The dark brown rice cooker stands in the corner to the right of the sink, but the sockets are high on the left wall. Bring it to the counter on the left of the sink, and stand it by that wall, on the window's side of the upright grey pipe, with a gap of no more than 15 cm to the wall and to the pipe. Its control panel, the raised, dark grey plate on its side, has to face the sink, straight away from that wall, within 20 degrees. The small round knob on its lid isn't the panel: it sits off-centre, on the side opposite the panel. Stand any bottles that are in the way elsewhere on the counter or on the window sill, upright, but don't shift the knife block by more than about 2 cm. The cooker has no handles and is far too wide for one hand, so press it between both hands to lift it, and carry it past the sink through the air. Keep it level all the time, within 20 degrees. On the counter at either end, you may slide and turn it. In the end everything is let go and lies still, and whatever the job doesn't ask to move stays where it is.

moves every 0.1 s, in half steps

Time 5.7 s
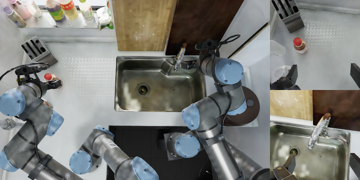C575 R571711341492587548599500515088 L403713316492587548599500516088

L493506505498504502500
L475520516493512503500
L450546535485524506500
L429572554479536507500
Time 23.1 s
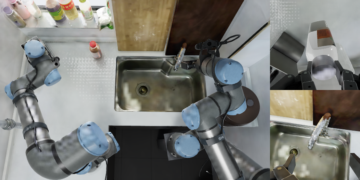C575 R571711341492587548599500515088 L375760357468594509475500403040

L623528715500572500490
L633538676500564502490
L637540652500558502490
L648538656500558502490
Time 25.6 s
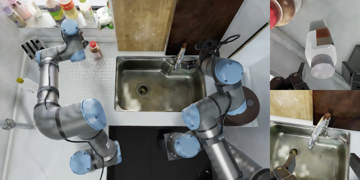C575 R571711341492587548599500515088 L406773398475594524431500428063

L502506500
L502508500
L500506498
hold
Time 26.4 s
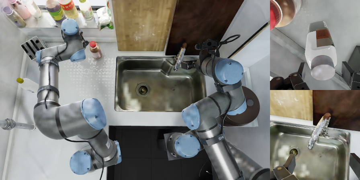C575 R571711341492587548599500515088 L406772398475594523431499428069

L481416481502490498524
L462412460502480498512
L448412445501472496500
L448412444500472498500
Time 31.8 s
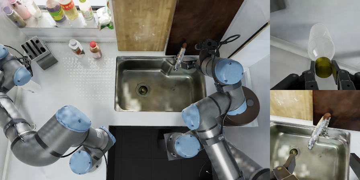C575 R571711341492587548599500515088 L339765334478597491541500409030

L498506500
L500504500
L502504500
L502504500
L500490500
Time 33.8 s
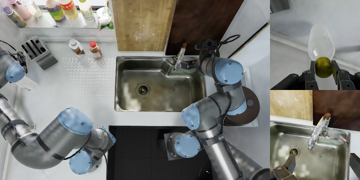C575 R571711341492587548599500515088 L342752335479597491540500408030

L662490523500526500490
L738490516500538500490
L788494493500546500490
L810502456498552500490
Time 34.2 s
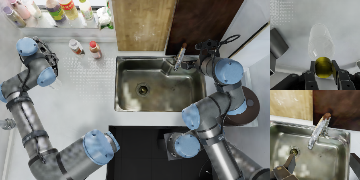C575 R571711341492587548599500515088 L385751336477597496516500401030

L698506459498534500490
L688514438500536500490
L691526412500538500490
L740538371500552500490
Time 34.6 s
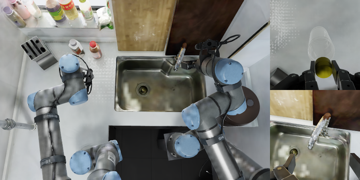C575 R571711341492587548599500515088 L425754322477597502490500400030

L685540372500544500490
L630536392500536500490
L574526428500522500490
L531514468500510502490
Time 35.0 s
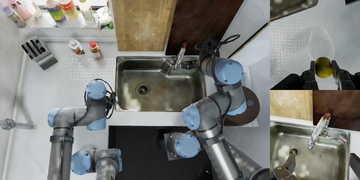C575 R571711341492587548599500515088 L447759305478597507470500405030

L507506491
hold
hold
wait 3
L500514500
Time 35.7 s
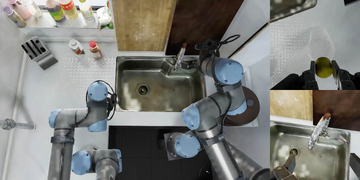C575 R571711341492587548599500515088 L447759304477597508470500405030

L500524500
L500528500
L500522500
L500516500
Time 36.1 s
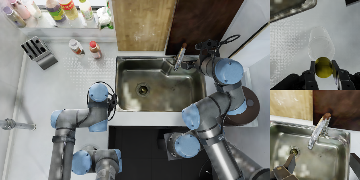C575 R571711341492587548599500515088 L447764304477597508470500405030

L500512500
L500508500498500500524
L500506498498500498524
L500506498498500498524
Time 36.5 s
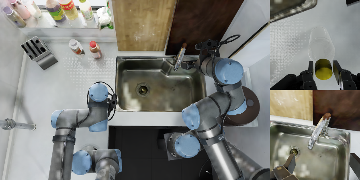C575 R571711341492587548599500515088 L447765304478597507470500405042

L500504498498500500518
L502500500500500500506
L502500498
hold
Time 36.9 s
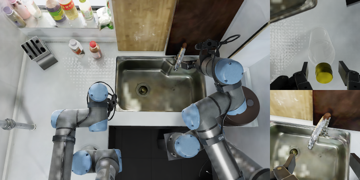C575 R571711341492587548599500515088 L447765304478597507470500405054

hold
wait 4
L500470500500500500534
L500442500500500500534
L519414521500504498534
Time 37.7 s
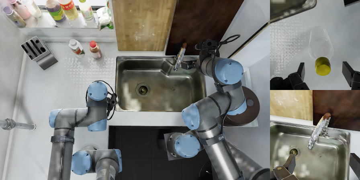C575 R571711341492587548599500515088 L448758304478597507470500405071

L540412541501506496522
L556410555499510494511
L556414555499508494500
L554412555497510493500
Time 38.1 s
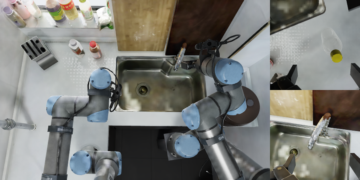C575 R571711341492587548599500515088 L457741313482598508465501406088

L556412557497510495500
L556412557497510495500
L556414557499510494500
L554414555499510494500
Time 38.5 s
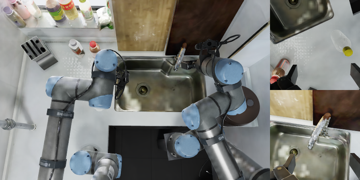C575 R571711341492587548599500515088 L467725324486599508459502409088

L556414557499510494500
L556414557499510496500
L556414557499508494500
L556414555499510494500
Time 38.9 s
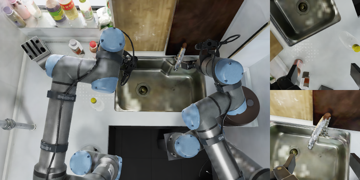C575 R571711341492587548599500515088 L477708334490599509454503411088

L556414555499510494500
L556416557499510496500
L556416557497510495500
L556416557497510493500
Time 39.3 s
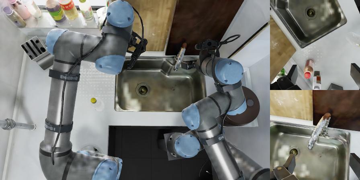C575 R571711341492587548599500515088 L487691343494599509448504415088

L556416557497510493500
L537450538499506496500
L517484519
L502508502
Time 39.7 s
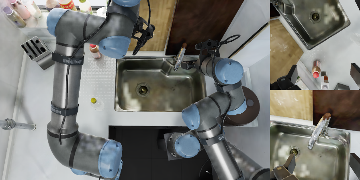C575 R571711341492587548599500515088 L493683349497600508445505416088

hold
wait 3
R510504500
R535512493501500496500
R573526487501498492500
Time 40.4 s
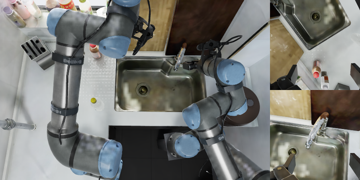C575 R575712341493587549599499515088 L493683349497600508445505416088

R607536474504496486500
R629546461504496484500
R640552446505496481500
R639554434503496480500
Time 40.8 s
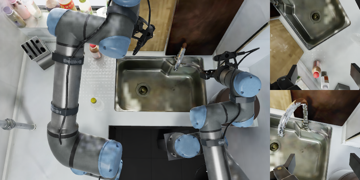C575 R598721333501586551598488518088 L493683349497600508445505416088

R631554425503496480500
R615550420501496482500
R596544426501498482500
R572534440500498486500
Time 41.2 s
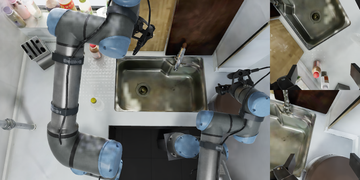C575 R618729319510585551595476520088 L493683349497600508445505416088

R543522460502498490500
R517510482
R503502494
hold
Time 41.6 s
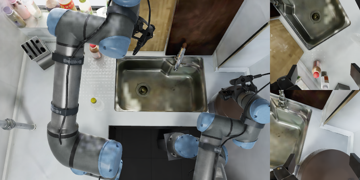C575 R622731316513584552594473520088 L493683349497600508445505416088

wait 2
R509504497
R529512484499500494500
R556524466498500488500
R581536446497500481500
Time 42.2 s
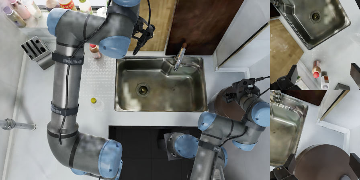C575 R629734312517584551593469521088 L493683349497600508445505416088

R597544424495502477500
R603552406492502472500
R600554390490500472500
R591552382488500472500
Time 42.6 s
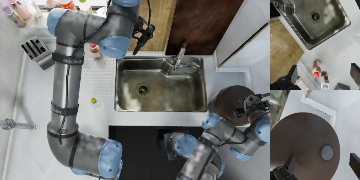C575 R647743294531582547586455522088 L493683349497600508445505416088

R575548380487500476500
R557542391487502478500
R542534411488502484500
R523522445491502491500
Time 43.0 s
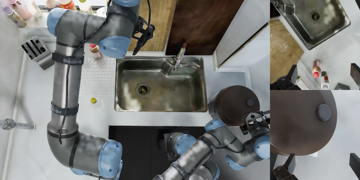C575 R657750276542581541580446525088 L493683349497600508445505416088

R510510475
R503502494
hold
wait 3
L519506511500502498500
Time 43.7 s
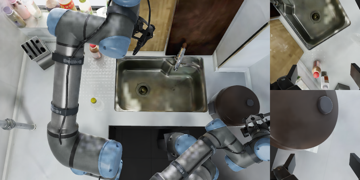C575 R658751274543581540580446526088 L494683349497600508445505416088

L575526536501510494500
L660558563502522486500
L747596576501534480500
L818628563500542474500
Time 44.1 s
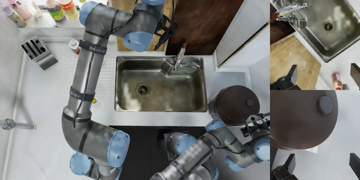C575 R658751274543581540580446526088 L526695360508599508434511426088

L719592533500528484500
L744608503499530482500
L794636472497536477500
L760620469497532479500
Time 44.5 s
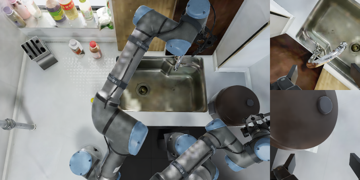C575 R658751274543581540580446526088 L576718360523597504421521442088

L742624438495532481500
L752636403495534481500
L718618410496530485500
L672606407496524487500
